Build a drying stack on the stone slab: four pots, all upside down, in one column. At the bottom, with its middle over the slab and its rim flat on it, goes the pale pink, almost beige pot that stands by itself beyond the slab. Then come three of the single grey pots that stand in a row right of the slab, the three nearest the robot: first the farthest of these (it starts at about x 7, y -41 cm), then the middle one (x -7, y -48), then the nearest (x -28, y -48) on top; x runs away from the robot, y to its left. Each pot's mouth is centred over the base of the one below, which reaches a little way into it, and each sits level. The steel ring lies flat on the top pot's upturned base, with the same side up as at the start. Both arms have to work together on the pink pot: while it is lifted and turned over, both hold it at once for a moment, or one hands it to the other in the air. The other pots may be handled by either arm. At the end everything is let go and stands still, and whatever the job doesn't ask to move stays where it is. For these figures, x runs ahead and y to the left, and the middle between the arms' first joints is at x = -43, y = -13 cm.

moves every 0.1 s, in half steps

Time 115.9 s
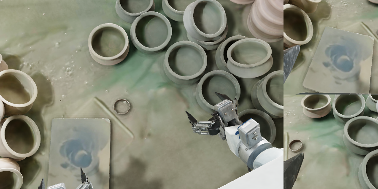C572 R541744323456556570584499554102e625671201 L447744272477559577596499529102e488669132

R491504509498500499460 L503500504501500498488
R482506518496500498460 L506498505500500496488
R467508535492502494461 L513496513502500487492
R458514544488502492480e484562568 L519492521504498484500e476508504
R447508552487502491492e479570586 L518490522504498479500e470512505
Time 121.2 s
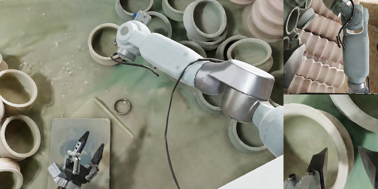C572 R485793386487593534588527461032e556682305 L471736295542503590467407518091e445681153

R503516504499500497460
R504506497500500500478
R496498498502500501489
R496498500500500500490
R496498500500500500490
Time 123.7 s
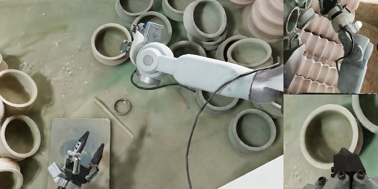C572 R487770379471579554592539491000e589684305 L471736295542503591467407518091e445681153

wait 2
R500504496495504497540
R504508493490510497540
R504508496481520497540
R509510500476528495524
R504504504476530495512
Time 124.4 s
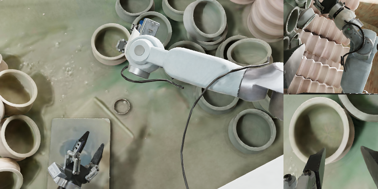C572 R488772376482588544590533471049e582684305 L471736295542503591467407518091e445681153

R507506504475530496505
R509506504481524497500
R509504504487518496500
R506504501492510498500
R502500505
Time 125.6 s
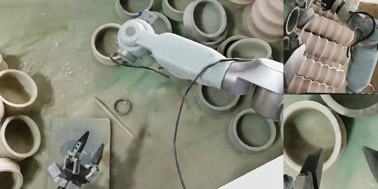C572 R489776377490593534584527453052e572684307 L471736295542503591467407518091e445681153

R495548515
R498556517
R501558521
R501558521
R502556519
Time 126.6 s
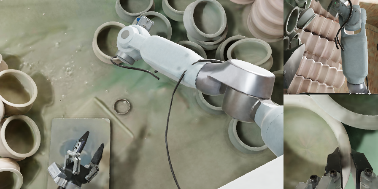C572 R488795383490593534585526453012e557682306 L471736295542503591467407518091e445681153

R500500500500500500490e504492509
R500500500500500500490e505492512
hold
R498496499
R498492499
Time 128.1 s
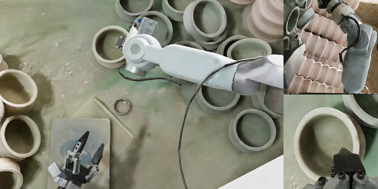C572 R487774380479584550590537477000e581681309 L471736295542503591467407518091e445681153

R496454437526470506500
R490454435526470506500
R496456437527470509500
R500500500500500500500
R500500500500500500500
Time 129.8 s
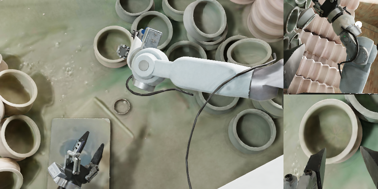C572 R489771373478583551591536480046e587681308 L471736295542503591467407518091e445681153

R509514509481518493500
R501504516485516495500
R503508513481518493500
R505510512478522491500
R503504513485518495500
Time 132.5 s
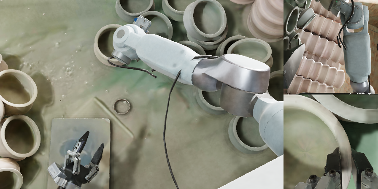C572 R490795382496595532586519452013e555680308 L471736295542503591467407518091e445681153

R493504501501500503489
R500500500500500500490
R500500500
R505494503
R506494501
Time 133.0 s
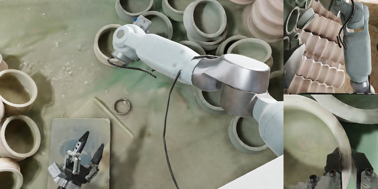C572 R490795382496595532586519452013e555680308 L471736295542503591467407518091e445681153

R503494504e510502503
R498496504
R498496504
R500496504
R493494501
R487492498
R479490494
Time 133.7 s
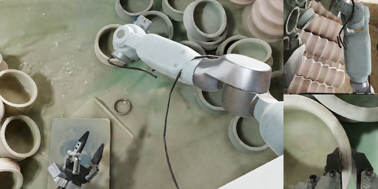C572 R490794381497595532586519452013e555680308 L471736295542503591467407518091e445681153

R470488492
R473488495
R480488499
R485488499
R481488497
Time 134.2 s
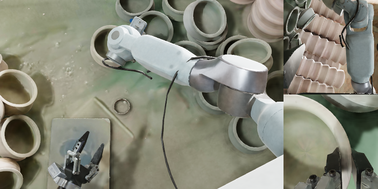C572 R487793380497595532586519452013e553680307 L471736295542503591467407518091e445681153

R479488496
R481486497
R481484497e501490512
R482486500e501490512
R492488507
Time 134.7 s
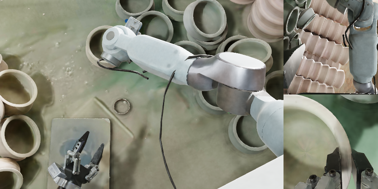C572 R483791378497595532586519452013e553678308 L471736295542503591467407518091e445681153

R499494506
R498496504
R496496503
R496496503
R496496503
hold
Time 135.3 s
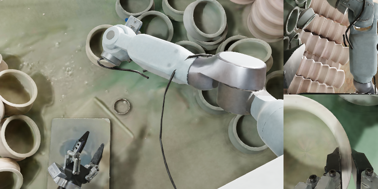C572 R483790379496595532586519452013e553678309 L471736295542503591467407518091e445681153

hold
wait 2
R498496499
R498494499
R500488500
R502482501
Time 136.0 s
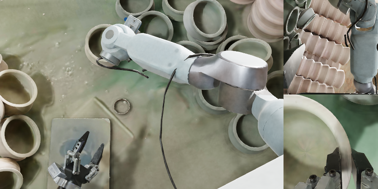C572 R483788379497595532586519452013e555678309 L471736295542503591467407518091e445681153

R499476502504498502490
R496470500507494504490
R498466495514486503490
R497464487519480503490
R495460475521474506490
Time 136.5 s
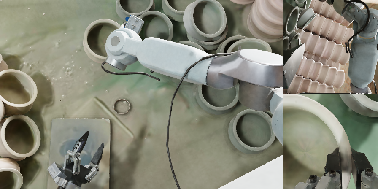C572 R483779379491590543590526464013e567679311 L471736295542503591467407518091e445681153

R495456466525472508490
R497456456526472506490
R496456449526470506490
R496456445527470509490
R504458444526472506490
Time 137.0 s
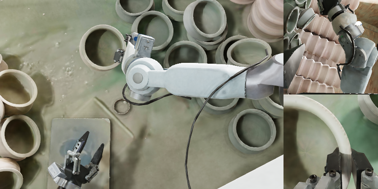C572 R484767371473575560593536496013e587679310 L471736295542503591467407518091e445681153

R505462440526472506490
R503460441525470508490
R507464441526472506490
R508464444526472506490
R505466440526472506490
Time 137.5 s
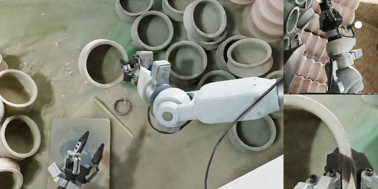C572 R485756358453556568588538529013e603675308 L471736295542503591467407518091e445681153

R510466445526474506490
R511466443524472505490
R512466445526472506490e551492474
R512468450526474506490e548498471
R513474453524476505490
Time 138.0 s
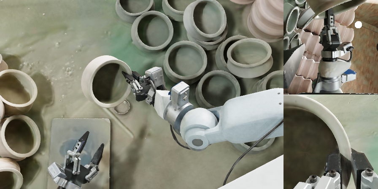C572 R487746346433536565574531559013e615673304 L471736295542503591467407518091e445681153

R511472461526474506490
R510478462527474505490
R511484470527474505490e530498475
R511488474527474505490e528504471
R513492487524480505490
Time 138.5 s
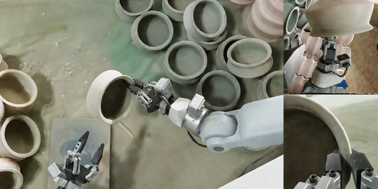C572 R487739336416516552555517582013e622671300 L471736295542503591467407518091e445681153

R511492492522482505490
R508496493514488503490
R508500497509492500490e513508479
R504498500504496500490e513508479
R506500505
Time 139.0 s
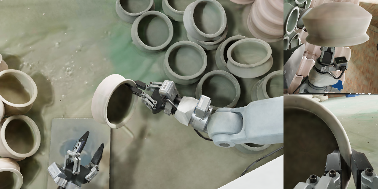C572 R488738334412510546546509588013e624671298 L471736295542503591467407518091e445681153

R504500504
R503500504
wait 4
R500500500 L504500506
R496500498 L509500513
L520500528499500497500e479506525
R496500498e507510481 L527500536500500496500e474510534
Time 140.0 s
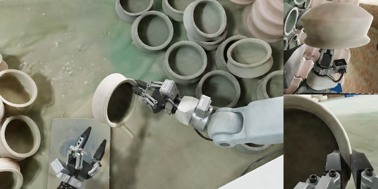C572 R488738335412510546547509588013e624671297 L473736299542503591466408518091e443683156

Re509512478 L533502541502502496500
L533502546
R498500495 L529500541502500496500
R496500494500498500490 L523498534e486512533
R495500488 L516502521e475502528
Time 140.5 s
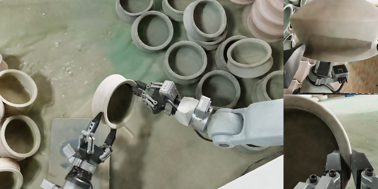C572 R488738334412510546547509588013e625673295 L480736308542500591464408517091e443687164

R494500486497496501490e508516470 L512498513501502498500
R492500480e511518465 L507496508
R492502476497496501490 L504492509
R488502470497494501490 L504490509e480496512
R485502463497492501490 L504488509e477494515
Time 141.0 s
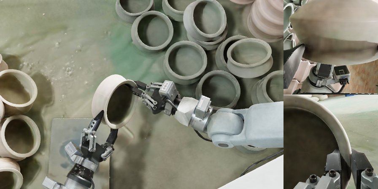C572 R488738334412511546547510588013e626674292 L481737309542501591463409518091e440687166

R483502458497492501490 L506486510504502500500
R481502453497490501490e505518469 L505484512
R481502448497490501490e505520464 L505484512
R480504445496488503490 L507484513
R478502442496486503514 L506482514e487498513
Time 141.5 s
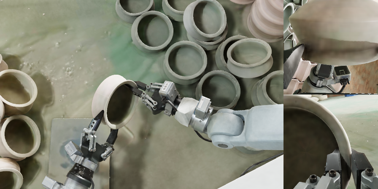C572 R488738334412511546547509588014e627675289 L481737310543501590464409518093e438686167

R477502439496484503511 L504482513e484498514
R476500432497476501515 L505482512
R480502434498472499507e508504484 L506482510
R482504433500464500513e509502487 L505484512
R488504431499460502509 L505484512
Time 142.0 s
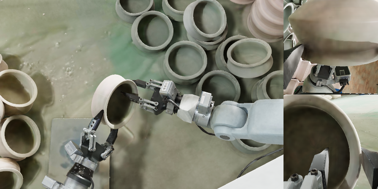C572 R487738331406510533533508594041e627674289 L481737310543501590464409518094e436685168

R489504432500454500514 L505482512
R491504433500452500509 L505482512e487498512
R494506432500450500515e489504508 L505482512e487498513
R498508432501450498509e485510504 L507482513
R498506436500452500514 L506480514505500498506
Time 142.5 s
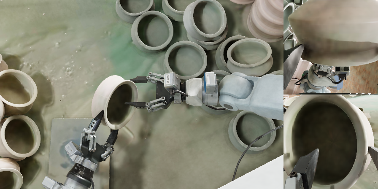C572 R488738326401511499500505600068e625672295 L481737309543501590464409518094e434684169

R499504439500452500509 L504480515
R503506441500452500515 L506480514
R507510441500454500509e458524512 L507482513
R506512443500454500515e453530508 L505482512e490498511
R505512445500454500509 L504484511e488498510
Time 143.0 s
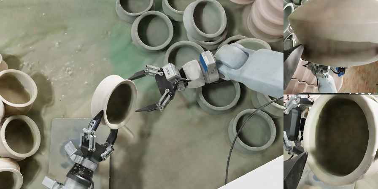C572 R490738322407512466466502594096e616674301 L480737310543500590464409518094e433684169

R502512447498458499509 L498484508
R501514449498462499500 L496486504506500501500
R494518445499468497500 L492492498508502506500
R489520445497474496500 L488496496512502508500
R484522438497480496500 L481500493513504513500
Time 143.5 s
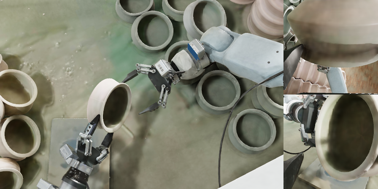C572 R488740319416515448447499585102e604676307 L477739307544499590470406514094e431683170

R479524436498486495500 L478502491515506519500e483496516
R472524430496490494500 L471504490520508523500
R471520429496490494500 L467504490522508527500
R470524427499490493500 L462506490523506530500
R470524427499492493500 L461506489522508531500
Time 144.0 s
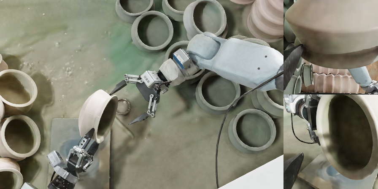C572 R480745312418521446445499584102e601678307 L470745300553498585495400501095e427681173

R470524427496492494500e490526475 L462506492522508531500
R471526425496492494500e487530473 L459506493522506531500
R470528427496494494500 L462508492522508531500
R471528428499492493500 L463508493522508531500
R473534428497492492500 L464512495521508530500
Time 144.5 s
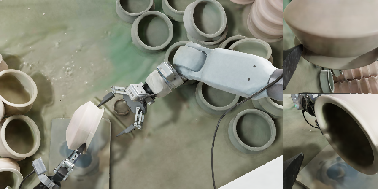C572 R472750305420527447445499583102e597681305 L461752293560503580525405484095e424680177

R476538428497494492500 L469514495521508530500
R478542433497494492500 L470516501520506532500
R482546433497494492500 L474520503520506532500
R483550436497494492500 L479524505520508532500
R486554439496494494500 L484526510520508532500
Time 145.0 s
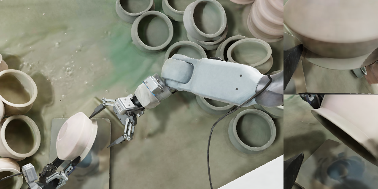C572 R465759299421533448444499583102e592684304 L452763288564513576552420470095e422680181

R490556444496494494500 L491528513518506531500
R496560446497494492500 L496528516517506533500
R499560453497496492500 L503526521517506533500
R500556455497496492500 L505524525518506531500e513514511
R502554456497496492500 L512522526518504531500e513512504
